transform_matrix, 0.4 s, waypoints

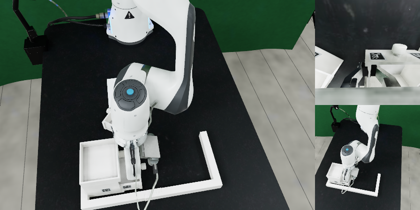R 516 -69 40, -1 -7 -100, 100 -4 0, 5. Camera 853 -56 776, -54 11 -83, 19 98 0
matrix: 0.036 0.999 -0.005 0.516 0.997 -0.036 -0.071 -0.069 -0.071 -0.003 -0.997 0.040; gripper: 0.005

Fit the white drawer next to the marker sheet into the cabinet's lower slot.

matrix: 0.033 0.999 -0.003 0.518 0.997 -0.033 -0.076 -0.070 -0.077 0.000 -0.997 0.039; gripper: 0.000
